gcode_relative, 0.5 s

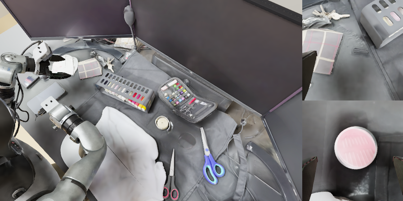R 157 184 58, 0 49 -87, 100 -3 -1, 68. L 289 282 179, 74 -30 -60, -37 -93 1, 82. Camera 177 -276 781, 33 31 -89, 67 -74 -1

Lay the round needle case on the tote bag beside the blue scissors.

T1 G91 G1 X3.9 Y7.5 Z-19.9
